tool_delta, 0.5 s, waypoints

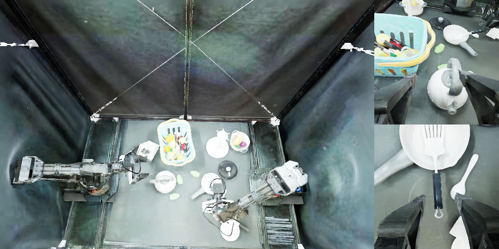R 175 1165 133, 1 92 38, 100 -3 4, 40. L -161 1069 283, 91 38 16, 21 -10 -97, 59. Camera 1244, 2 90 45, 100 -2 0

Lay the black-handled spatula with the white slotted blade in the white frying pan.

R517498423502498499519 L500500500500500500500
